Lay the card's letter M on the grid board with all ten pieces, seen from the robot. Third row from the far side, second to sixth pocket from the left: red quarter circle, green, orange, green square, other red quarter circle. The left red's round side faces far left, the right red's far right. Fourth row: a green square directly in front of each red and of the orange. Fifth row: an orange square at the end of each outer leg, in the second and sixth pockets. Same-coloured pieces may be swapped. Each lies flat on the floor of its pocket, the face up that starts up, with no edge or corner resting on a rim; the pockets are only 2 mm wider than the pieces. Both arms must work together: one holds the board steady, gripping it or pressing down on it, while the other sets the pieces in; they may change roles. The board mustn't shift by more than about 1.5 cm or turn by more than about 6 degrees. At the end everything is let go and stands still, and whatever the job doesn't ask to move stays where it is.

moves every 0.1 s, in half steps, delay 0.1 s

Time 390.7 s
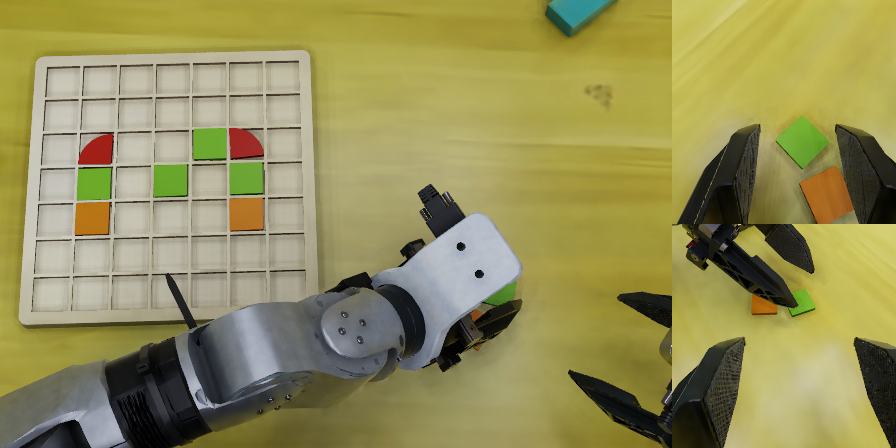C572 R547659283432555549560501580059e576617216 L533667294571559538549496413041e461636260

L502504498
L502504498
hold
hold
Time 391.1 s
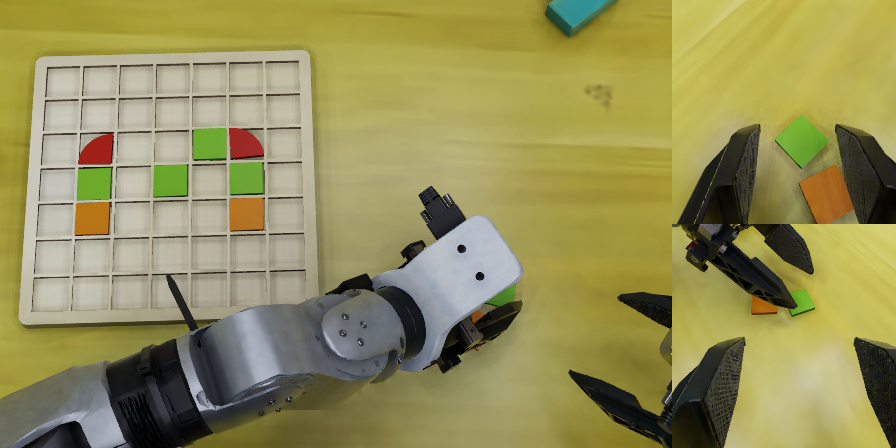C572 R547659283432555549560501580059e576617216 L533668294571559538549497413041e461636260

hold
hold
L502516500502504500500
L504532498
L502534498
